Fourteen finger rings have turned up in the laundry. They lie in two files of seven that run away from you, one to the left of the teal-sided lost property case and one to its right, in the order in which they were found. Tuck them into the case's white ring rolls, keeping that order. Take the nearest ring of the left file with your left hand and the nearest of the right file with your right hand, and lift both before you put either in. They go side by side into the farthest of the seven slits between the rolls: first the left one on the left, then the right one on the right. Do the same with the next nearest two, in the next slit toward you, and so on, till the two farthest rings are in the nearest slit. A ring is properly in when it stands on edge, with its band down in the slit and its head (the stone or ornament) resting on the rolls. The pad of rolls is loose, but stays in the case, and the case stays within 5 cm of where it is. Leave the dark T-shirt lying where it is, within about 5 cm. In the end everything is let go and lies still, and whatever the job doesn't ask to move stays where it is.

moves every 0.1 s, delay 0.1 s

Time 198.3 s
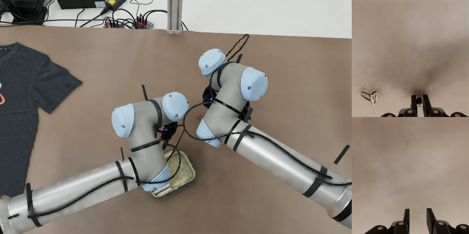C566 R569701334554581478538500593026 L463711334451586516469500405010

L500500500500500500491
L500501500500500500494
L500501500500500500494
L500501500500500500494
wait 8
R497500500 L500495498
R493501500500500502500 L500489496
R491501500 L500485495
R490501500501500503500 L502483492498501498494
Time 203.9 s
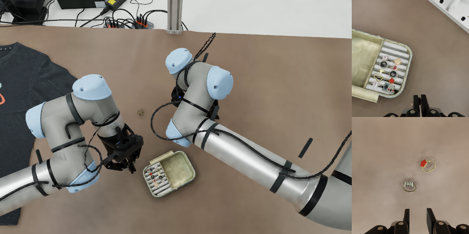C566 R540705335548585480539500592026 L470692288524586455426487434007

R490501500499499497500 L502501488495503490494
R490501500499500497500 L501501489495503491494
R491501500 L501501490496503492494
R492501500499500498500 L501501491496502492494
R493501500 L501501492497502493494
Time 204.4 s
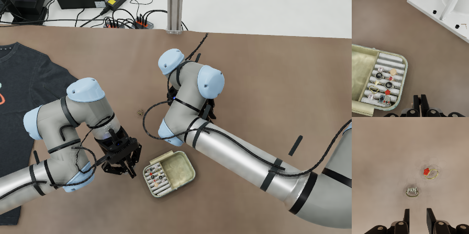C566 R537705335551584479538500592026 L471692284532580449422491438007

R493501500499500498500 L501501493497502493494
R494501500 L501501493497502494494
R494501500 L501501494498502495494
R495500500499500498500 L501501495498501496494
R495500500 L501501495498501496494
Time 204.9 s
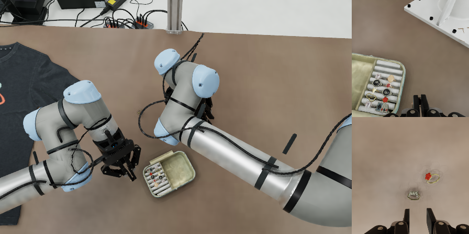C566 R535705335552583478539500592026 L471692282536577446420495440007

R495500500 L501500495498501496494
R495500499 L501500495498501496494
R496500499 L501500495498501496494
R496500499500499499500 L501501495498501496494
R496501500 L501501495498501496494
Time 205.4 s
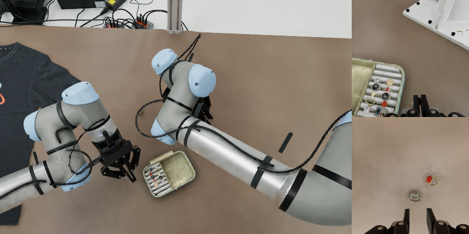C566 R534705335553582478539500592026 L471692281538574445420497440007

R496501500499500498500 L501501495498501496494
R496501500 L501501494498501497494
R495500500 L501501494498501497494
R495500500 L501501494499501497494
R496500500 L501501495499501497494
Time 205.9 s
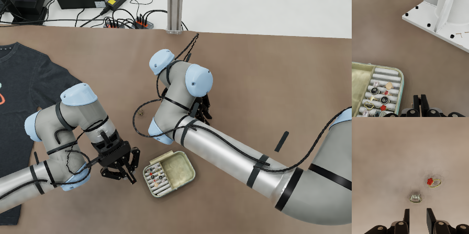C566 R534705335554581477539500592026 L471693280540572443419499441007

R497500500 L500500496
R498500499 L500500497
R498500499 L500500498
L500500498
hold
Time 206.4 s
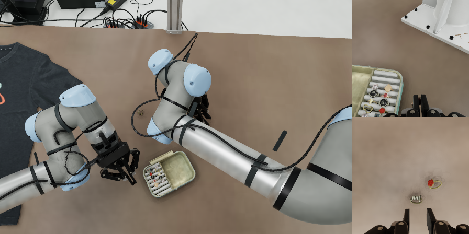C566 R533705335554581477539500592026 L471693279541571443419500442007

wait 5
R501502500
R501505500
R501506500
R500508500
R500507500
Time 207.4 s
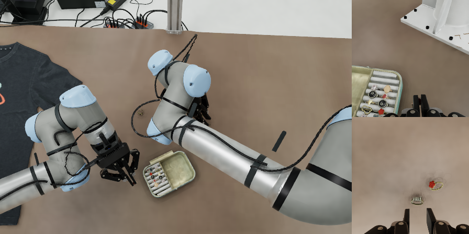C566 R533706335554581477539500592026 L471693279541570442419500442007

R500507500
R500506500
R500506500
R500505500
R499505500
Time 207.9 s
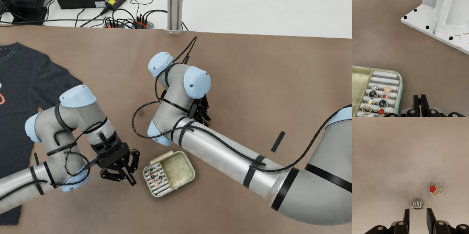C566 R533708335554581477539500592026 L471693279541570442419500442007

R499504500
R499504500
R500504500
R500504500
R500504500
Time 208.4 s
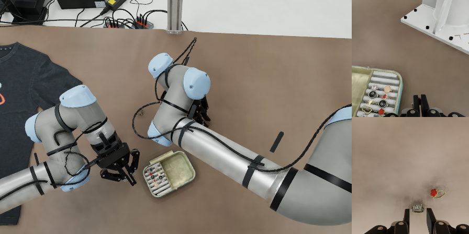C566 R533709335554581477539500592026 L471693279541570442419500442007

R499505500
R499505500
R499505500
R499503501
R500502501
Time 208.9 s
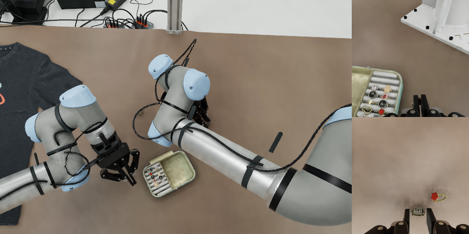C566 R533711335554581477539500592026 L471693279541570442419500442007

hold
hold
hold
hold
R500500500500499500474
R500500500500499500474
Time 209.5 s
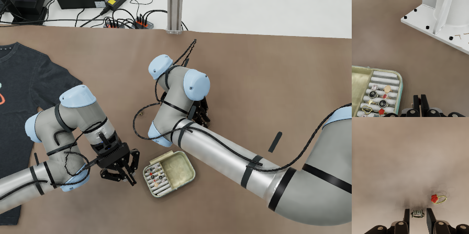C566 R533711335554581477539500592026 L471693279541570442419500442007

R500500500500499500474
hold
R499500499500500500485
R500500499500500499487
R501500499500500499487
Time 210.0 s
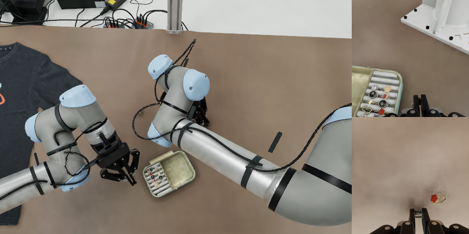C566 R533711335555581478538500593013 L471693279541570442419500442007

R501500499500501499487
hold
hold
hold
hold
hold
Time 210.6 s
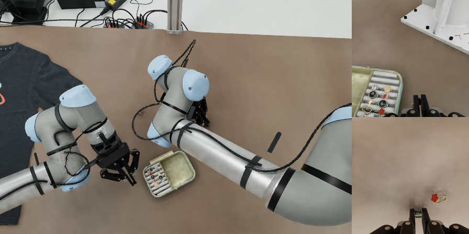C566 R533711335555580477538500592013 L471693279541570442419500442007

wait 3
R500494499 L502499500
R499489498 L503498500
R499484497 L504498500
R500483493501500501490 L505497500500501500494
R500483490503500502490 L505497500
R499483487504501503490 L505496499
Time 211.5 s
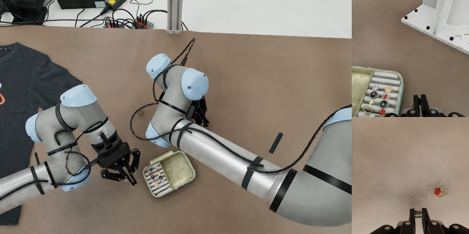C566 R532707333555581477539500592013 L472692279541571442419500442007

R499484485505501503490 L505496499
R498484482505501504490 L505496499
R498485481506501504490 L505496499
R499487484505501503490 L504497499
R499487484505501503490 L504497499500501500494
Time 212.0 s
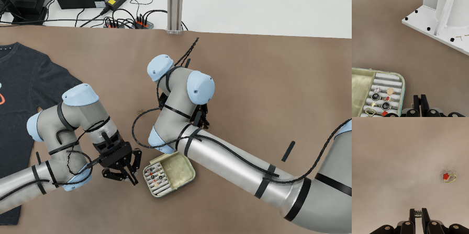C566 R531702329551584481540496592013 L473692279541571442418500442007

R498487484505502503490 L504497499
R498486483505502503490 L504497499
R498485482505502503490 L505496499
R498485481505502503490 L505496499
R498485481505501503490 L505496498500502499494
